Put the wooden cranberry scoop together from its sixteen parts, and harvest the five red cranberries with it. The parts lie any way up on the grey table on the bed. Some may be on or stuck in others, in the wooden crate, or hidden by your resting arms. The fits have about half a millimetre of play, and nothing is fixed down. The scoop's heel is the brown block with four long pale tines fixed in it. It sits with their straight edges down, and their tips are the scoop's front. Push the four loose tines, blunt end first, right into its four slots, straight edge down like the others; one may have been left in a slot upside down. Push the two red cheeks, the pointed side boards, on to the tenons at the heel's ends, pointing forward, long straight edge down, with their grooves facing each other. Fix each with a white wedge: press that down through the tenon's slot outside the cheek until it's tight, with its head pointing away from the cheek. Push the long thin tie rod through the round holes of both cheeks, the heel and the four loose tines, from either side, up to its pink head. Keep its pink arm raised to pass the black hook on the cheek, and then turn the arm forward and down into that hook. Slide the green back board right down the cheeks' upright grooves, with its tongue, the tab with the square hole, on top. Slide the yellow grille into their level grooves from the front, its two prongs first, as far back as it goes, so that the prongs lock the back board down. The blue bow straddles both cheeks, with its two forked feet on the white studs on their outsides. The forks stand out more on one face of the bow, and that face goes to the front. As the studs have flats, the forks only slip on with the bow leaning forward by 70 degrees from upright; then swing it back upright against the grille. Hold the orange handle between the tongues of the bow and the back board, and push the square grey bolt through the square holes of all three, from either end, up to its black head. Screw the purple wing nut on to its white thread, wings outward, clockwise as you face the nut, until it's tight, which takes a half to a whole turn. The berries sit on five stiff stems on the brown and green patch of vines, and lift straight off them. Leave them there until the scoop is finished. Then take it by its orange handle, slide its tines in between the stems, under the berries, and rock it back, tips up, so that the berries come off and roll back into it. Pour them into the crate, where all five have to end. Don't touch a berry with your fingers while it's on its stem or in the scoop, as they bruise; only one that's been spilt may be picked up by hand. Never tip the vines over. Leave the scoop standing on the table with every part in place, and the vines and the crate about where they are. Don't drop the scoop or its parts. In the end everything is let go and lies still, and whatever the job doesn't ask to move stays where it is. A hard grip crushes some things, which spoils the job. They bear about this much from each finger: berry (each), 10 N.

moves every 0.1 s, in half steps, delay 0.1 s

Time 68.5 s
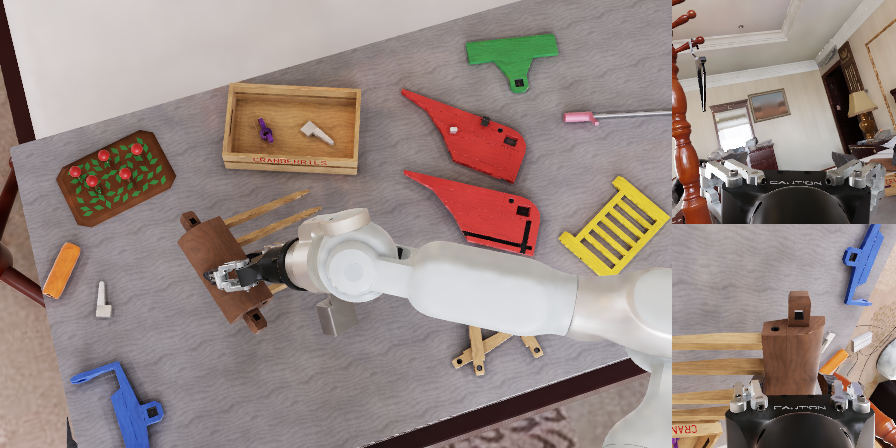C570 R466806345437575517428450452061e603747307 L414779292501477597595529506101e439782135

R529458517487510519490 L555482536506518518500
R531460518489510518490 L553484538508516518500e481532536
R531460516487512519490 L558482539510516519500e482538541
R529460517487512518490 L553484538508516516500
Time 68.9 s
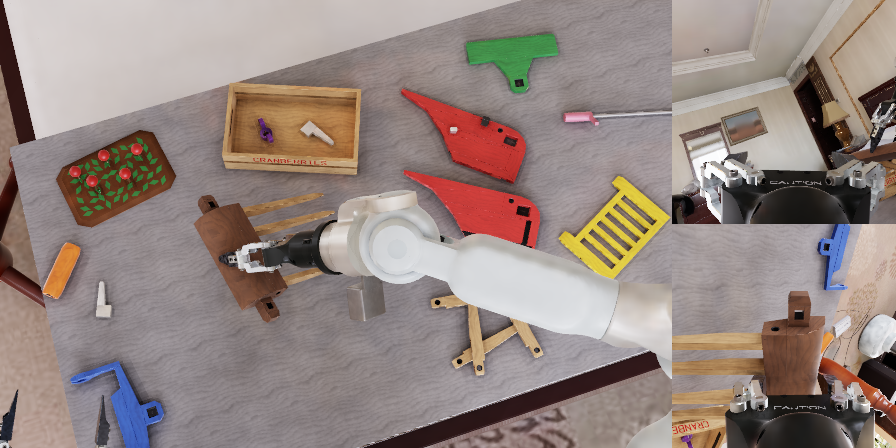C570 R472798348428568515433436463061e612747303 L426776300516473595591542497101e433787142

R531460518487510518490 L555484536506516518500
R529456517487510519490 L556484539507516520500
R530462520487512518490 L557484537508516518500
R529462517487512518490 L555484538508516518478e475528553
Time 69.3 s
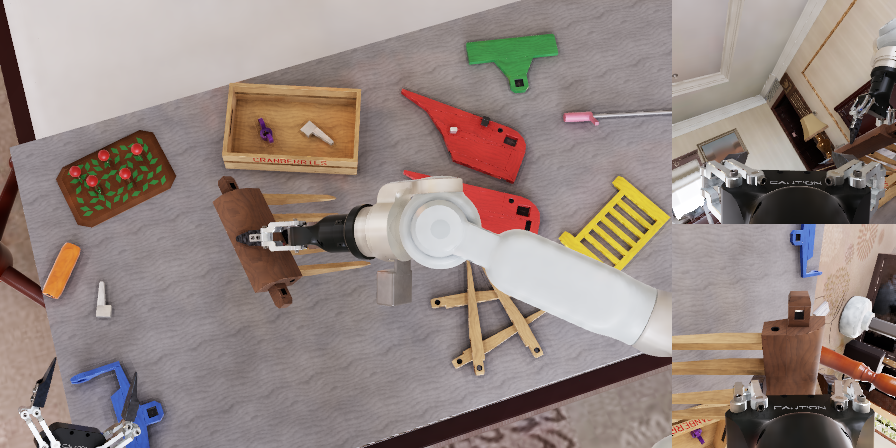C570 R478790352421560515439425475061e620747298 L437773307531471591583554489101e427792151

R531460518487510519490 L558484539508518518478e476528558
R530460520489510518490 L555482538508516518484
R532462520487512518490 L555484536508516518495
R531458518487512519490 L559484537508518518500
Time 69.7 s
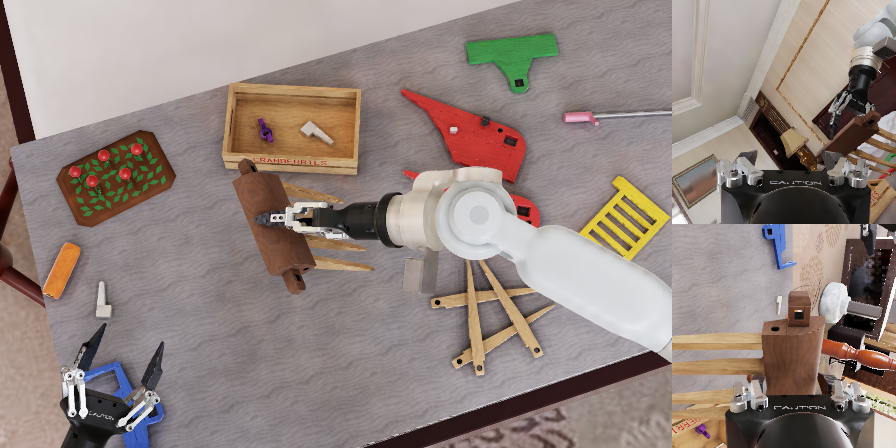C570 R484782355415550515448416487061e626747293 L448770315545472585573566483080e421797163

R531460518487510518490 L556486539508516518500
R531462518487510518490 L555484538508516518500
R530460520487512518490 L558484539507518520500
R532462520487512518490 L555484538507516520500
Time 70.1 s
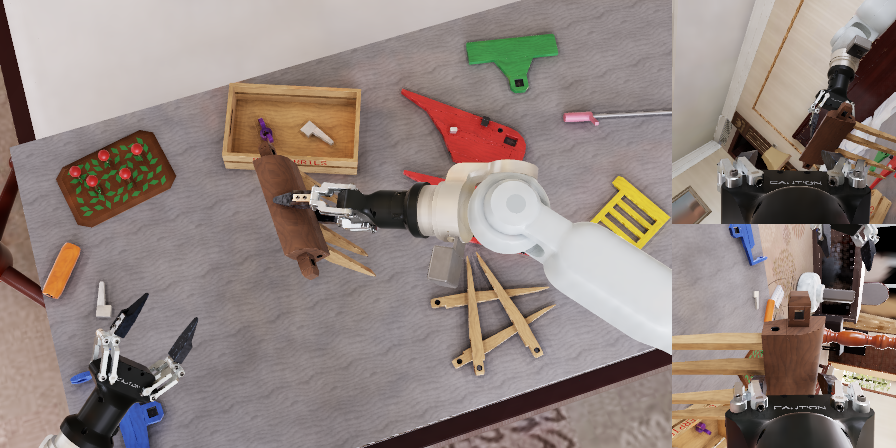C570 R491775358410541518459409499061e631746289 L460768323559475577561576478079e415799177

R531460518489510518490 L555486536508516518500e489514578
R533462518487512518490 L558486539508516518500e492514583
R531462518487512518490 L556484540508516516500
R529462517487510518490 L558484539508516516500
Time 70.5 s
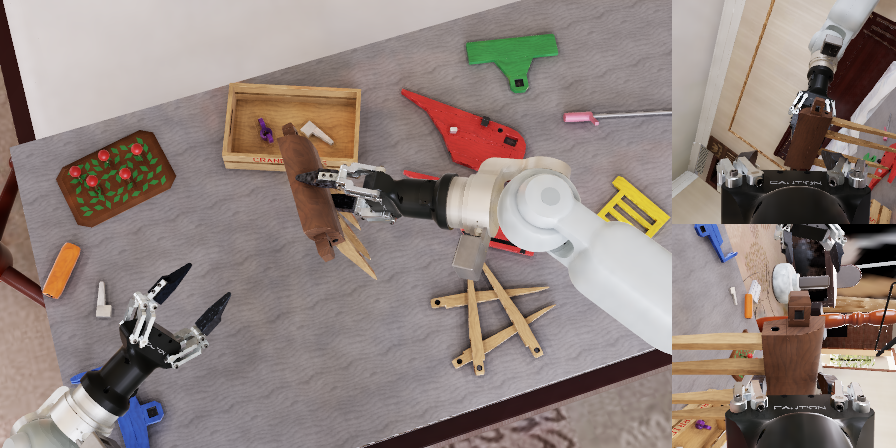C570 R497767361407531522471405511061e636746284 L472765330571480568547585476079e412801193

R529462517487510518490 L558484539508516518500
R533462518489510518490 L560482539508516518500
R519478513495506511490 L558484541508516518500
R507494506 L558486539508516516500
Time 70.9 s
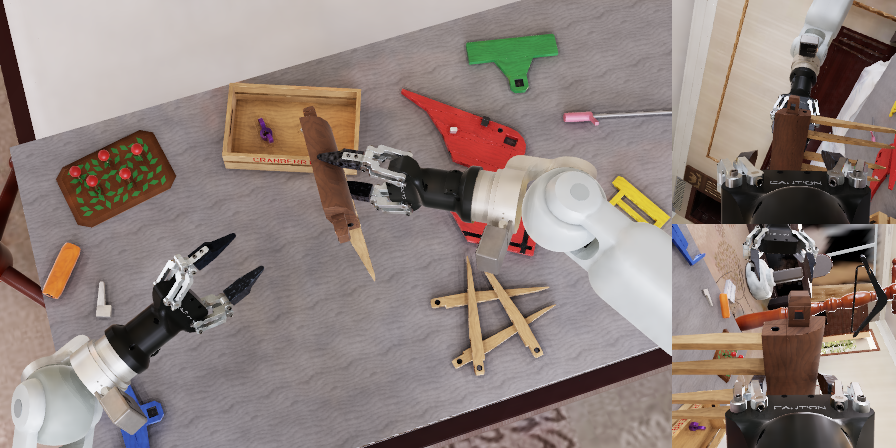C570 R503761364406523525482404519061e638745281 L483762338580488558532592476079e412801211

L549486535507514514500
R500496500 L539490526505510512500
R500496500 L532492522504506509500
R500496502 L529496517502506507500
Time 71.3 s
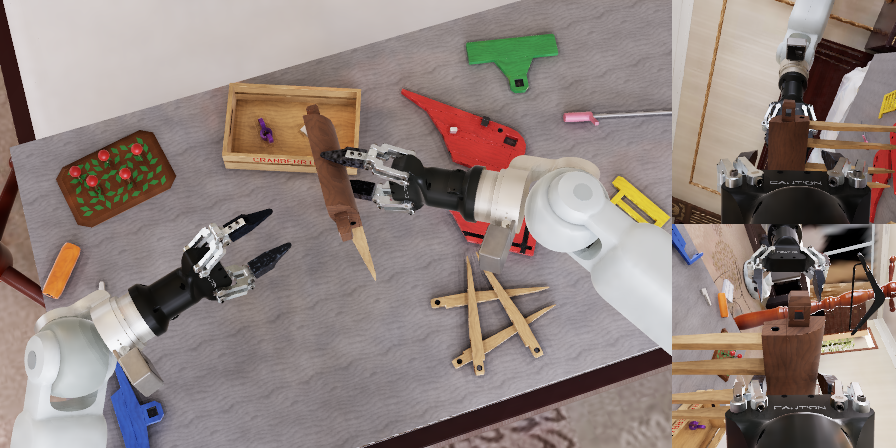C570 R503761364406522525482403519061e639745280 L492760344586493551522595477079e413799224

R500496502 L525496514503506505500
L519498513
L516498510501502502500
L515498508501502504500
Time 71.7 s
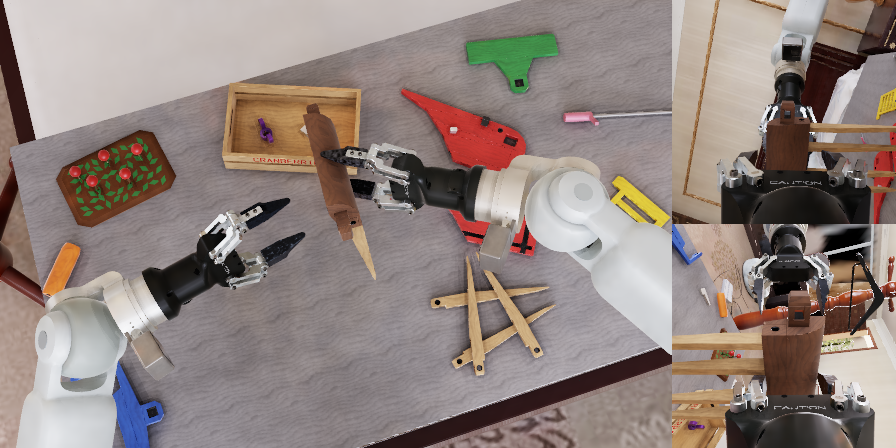C570 R503761364406522525482403519061e639745280 L496760347587494549519596478079e414798229

L515498508501504504500
L515498508
L512498509501502502500
L507498504
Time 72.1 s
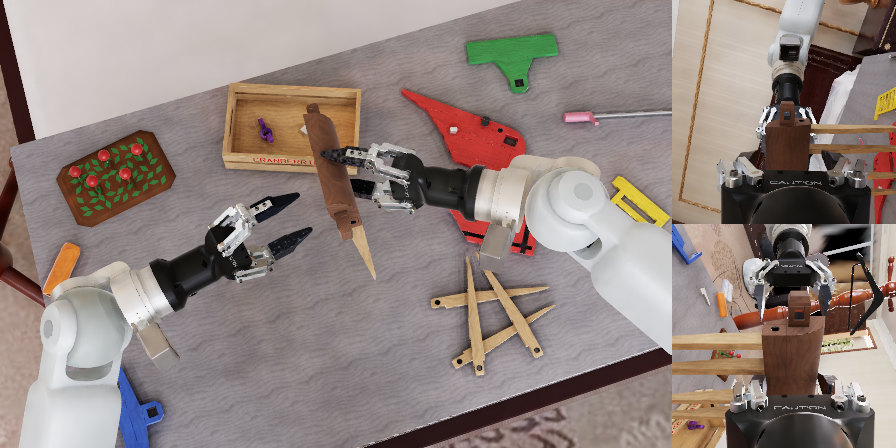C570 R503761364406522525483403519061e639745280 L498759348588496547516596478079e415797232

hold
hold
hold
L518500509
L534498514
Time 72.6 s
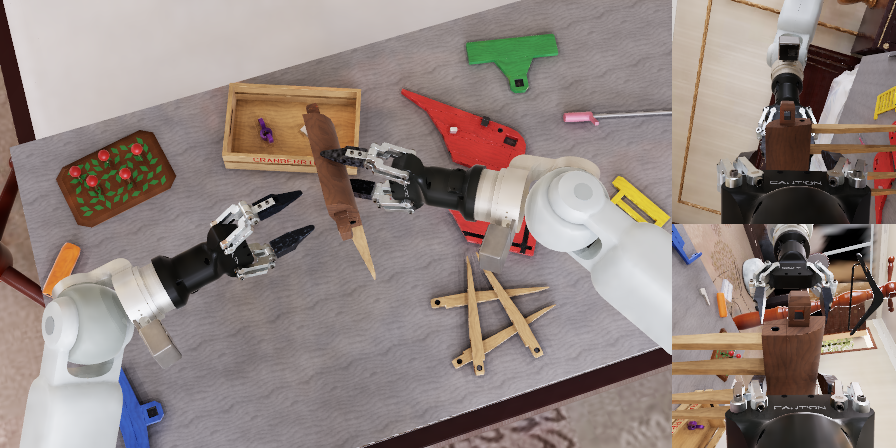C570 R502761364406522525483403519061e639745280 L499759349588497547515597479079e416797234

L534496514
L524496512
L518498511
L517498508
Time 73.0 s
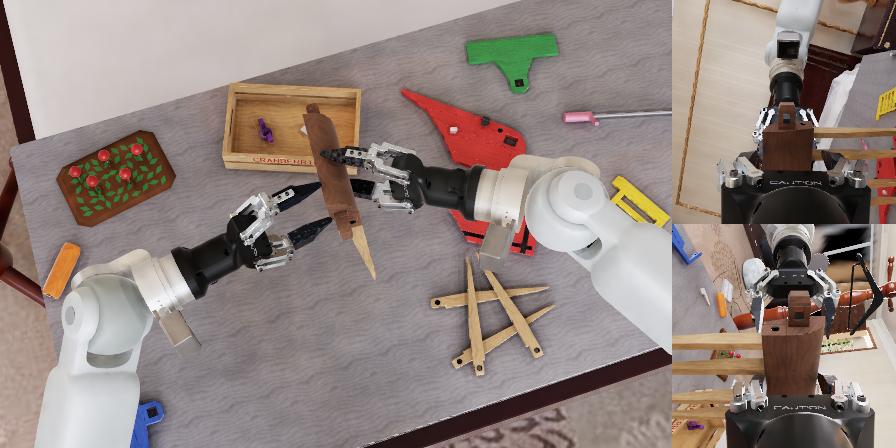C570 R502761364406522525483403519061e639745280 L505759351588497547515597479079e419798237

L515498508
L511498507
L511498507
L513498507e497494505
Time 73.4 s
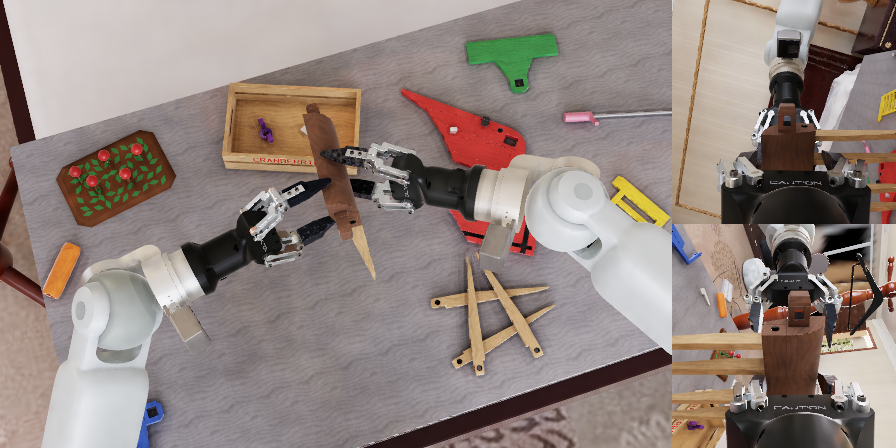C570 R502761364406522525483403519061e639745280 L507759353588497547515597479079e420798239

L513498507e497494505
L505502505500498500460
L501502504500498500460
L502500499500500500460
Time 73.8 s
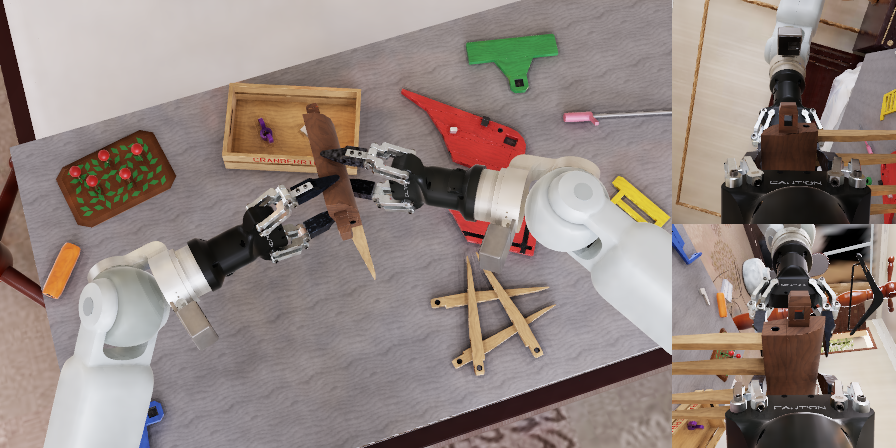C570 R503761364406522525482403519061e639745280 L508759354588496548516596479063e420798240

L502500499500500500460
L502500499500500500460
L502500499500500500460
hold
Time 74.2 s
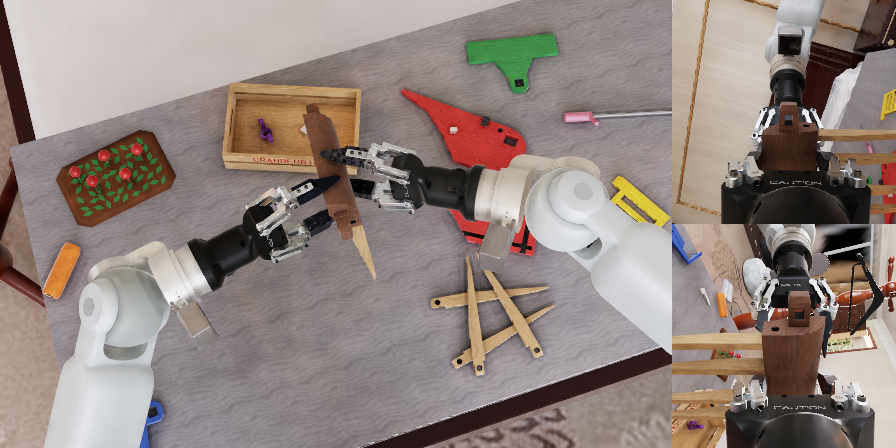C570 R503761364406522525482403519061e639745280 L508759354588496548516596479063e420798240

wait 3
R500500500498500500514
R500500500498500500514
R500500500500500500512
hold
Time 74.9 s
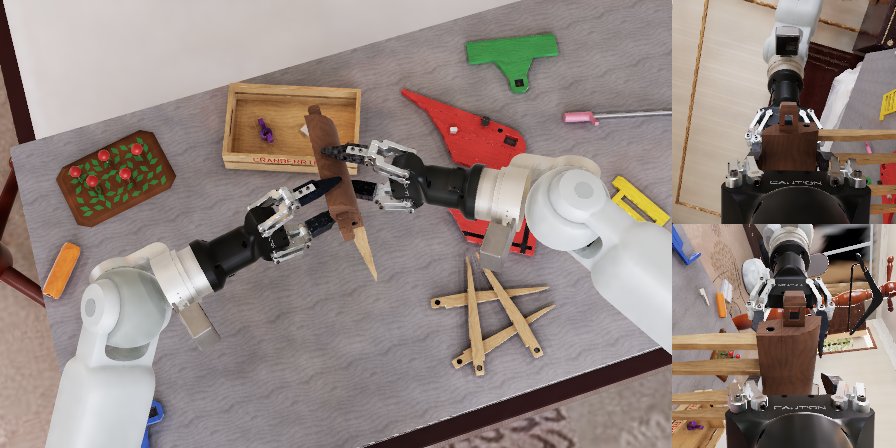C570 R502760365406522525483403519074e639745280 L509759354588497547515596478063e420798240

R500504498 L498496501
R500504498
R500504500
R520500495
R540494489
R531494491
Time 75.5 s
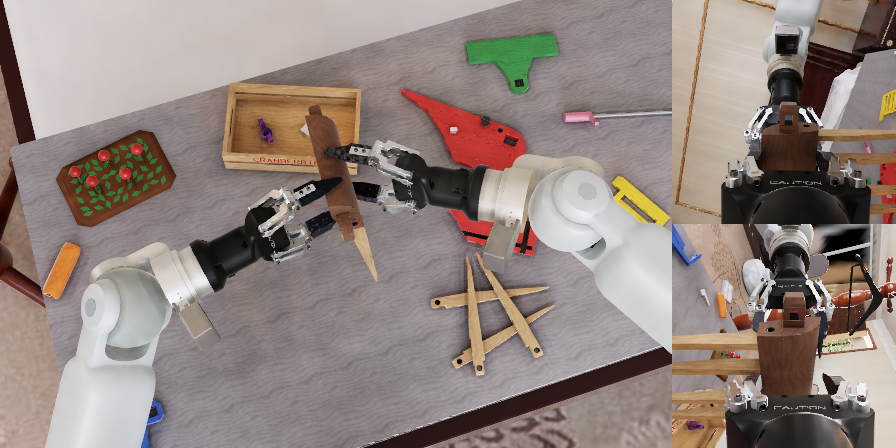C570 R506759363406522525483403519074e640744279 L509759354588497547515597479063e420798240

R526496494
R527496490
R531496493
R522496493
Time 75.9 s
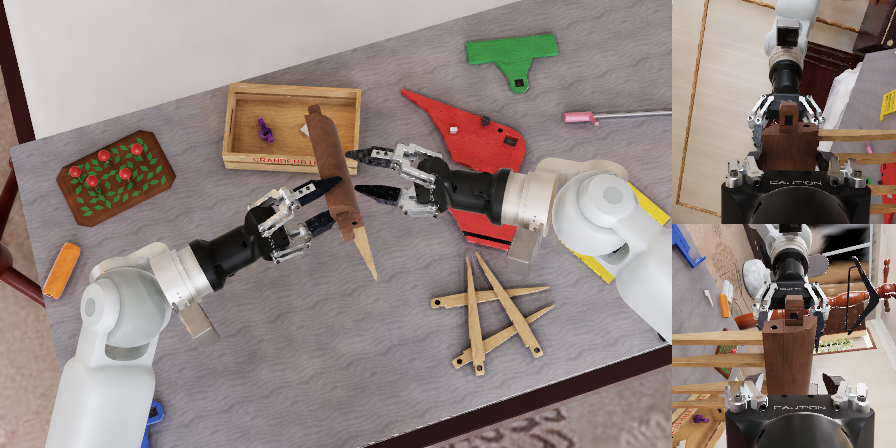C570 R511758362406522525483403519074e643743274 L509759354588496547515597479063e420798240

R518496494
R517496496
R515498496
R515498496
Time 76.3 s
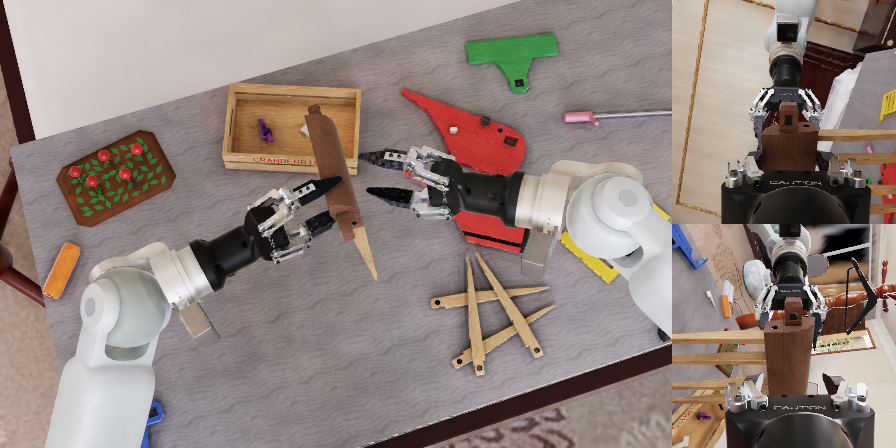C570 R514758361406522525482403519074e645741272 L509759354588496547515597479063e420798240

R515498496
R513498497
R506500499
hold
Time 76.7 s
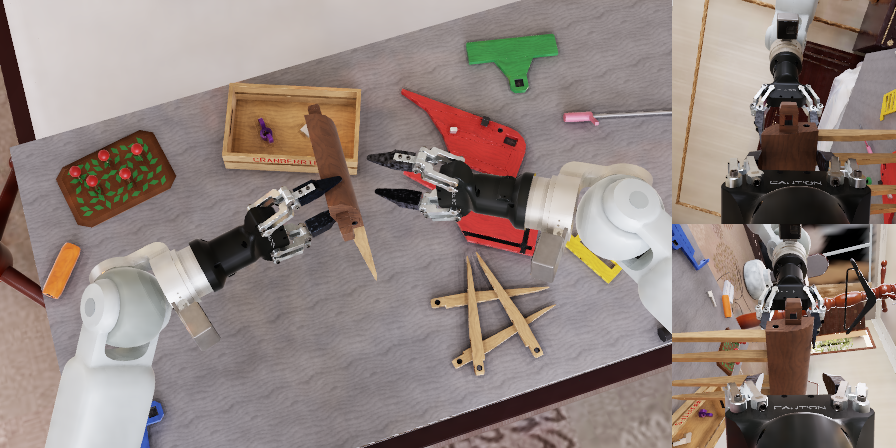C570 R516757360406522525483403519074e646740270 L509759354588496548515597479063e420798240

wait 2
R516514485501498486500
R531526475503496472500
R538532472506494466500
R538540472506494466500
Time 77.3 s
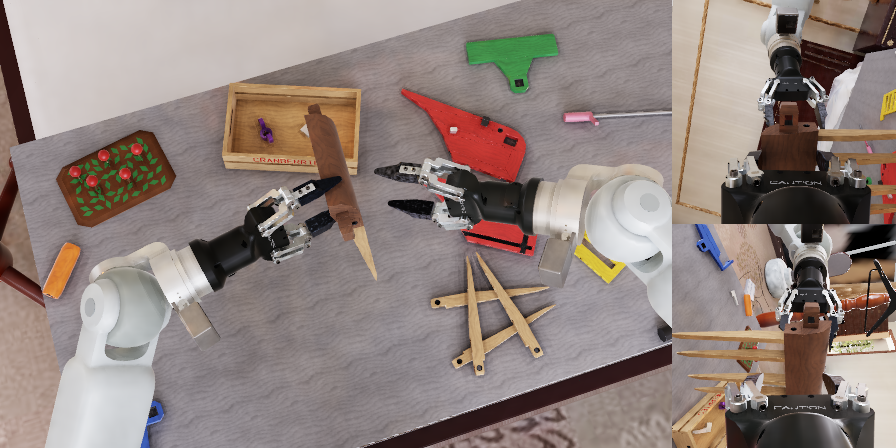C570 R522763356410538523466408517074e648739268 L509759354588496548515597479063e420797241

R531540475505496470500 L501472506505500503490
R526536478504496474500 L501442513508502508490
R524534479504496476500 L503426515510502509490
R530542477505494472500 L502442507517502516490
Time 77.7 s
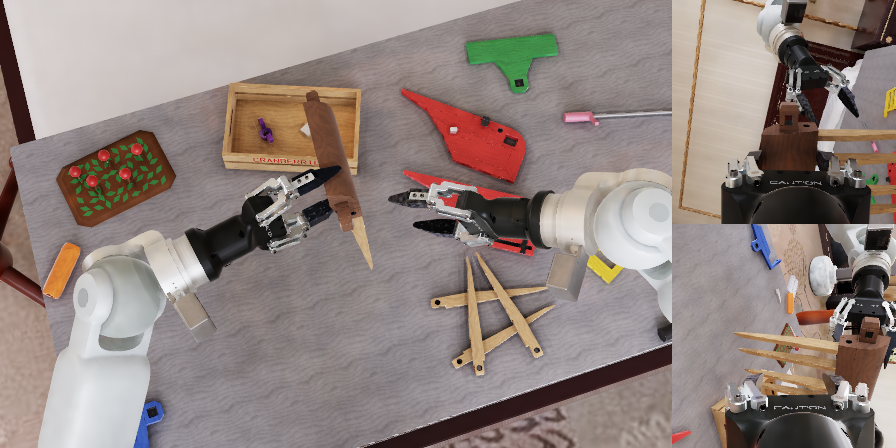C570 R528771351419554522447416513074e649737265 L508749356588498547511598483063e419793245

R534552471504494468500 L500462498523502524490e479458528
R521532482502496482500 L500480498516502518490
R521532482502496482500 L499492494514502518490
R534550478505496470500 L501504488519502525490
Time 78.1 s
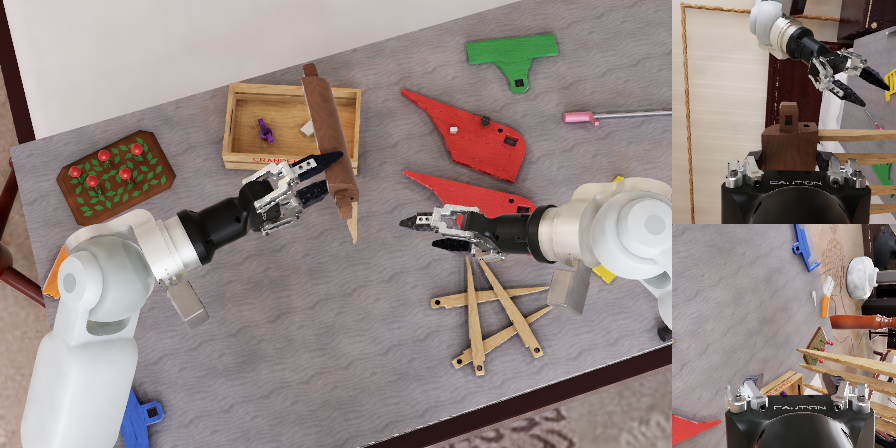C570 R534780347429568520432427509074e649736264 L508744356589504546498600496063e416787249

R521534482503496480500 L498502489514500520490
R519534480503496480462 L501504486514500520490
R530550477503496470462 L500514484516502527490e470470497
R517536480503496480472 L501508486512502519490e470468497
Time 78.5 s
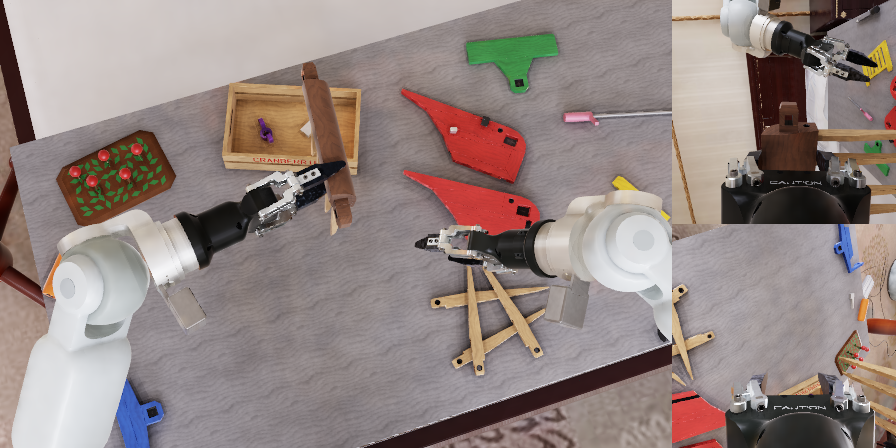C570 R540790343444580520419441506045e650736264 L507745354588513547481598507063e413783250

R517534481502496482491 L499512487511500521490
R530550477503494472500 L500524482513502530490
R519538480503496480500e497514505 L500514484511502521490
R515538479503496480500e497516505 L499516485511502521490e473468493
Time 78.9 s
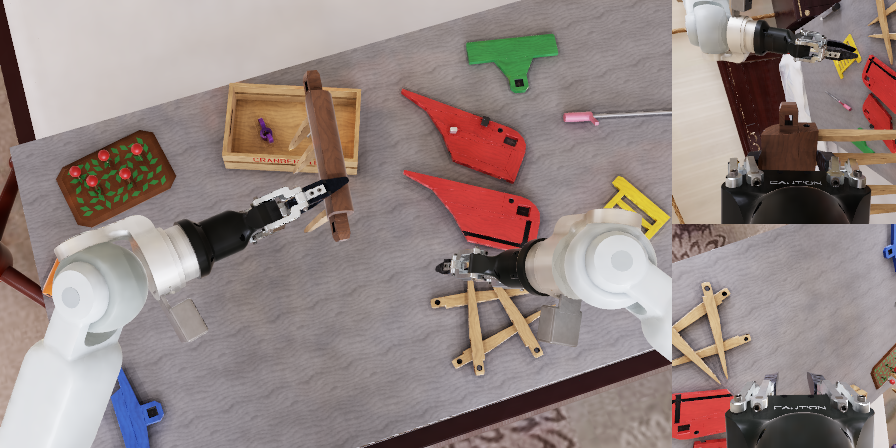C570 R544798339455587520411454502037e649737265 L506747351585522548467593515063e408778249

R527554474503494472500 L498528481511502530490e465458491
R516540477501494480500 L498520483509502523490
R518542478501496480500 L498522481507502522490
R528554478504496474500 L497534479507502531490
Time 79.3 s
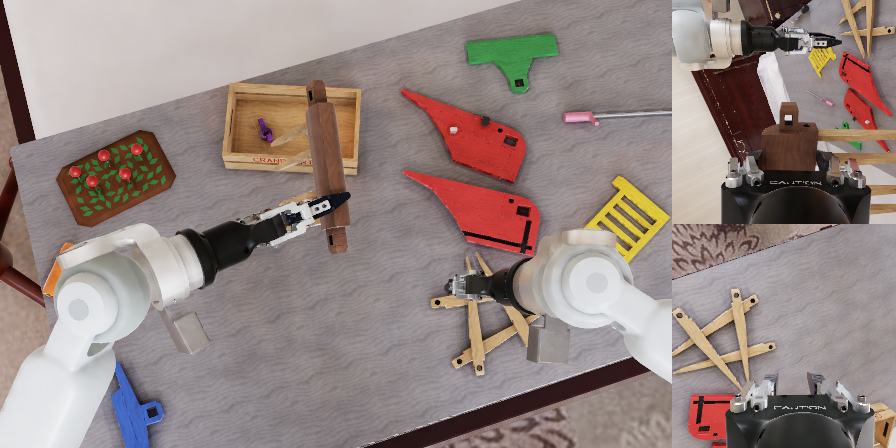C570 R550807336471593522404470499037e648739267 L505751349581534549452585521063e403771248

R516544475501494480500 L498522481508502525490e474458496
R518544478501494480500 L498524481507504522490e473452493
R526554479504496474500 L493540480505504530490
R519550474501496480500 L496532483504504526490
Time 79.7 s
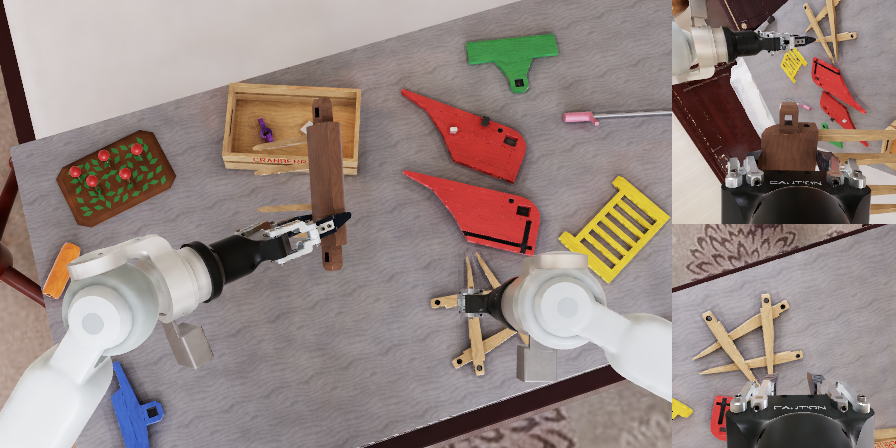C570 R556817332487596524401488496037e646741270 L504757345574546549437573526063e399765247

R514552477500494482500 L499532479504506526490
R523560483501496478500 L494544476503506532490e481450502
R513548481499496485500 L497532481503504523490e480448497
R502520490 L493536480502506525490
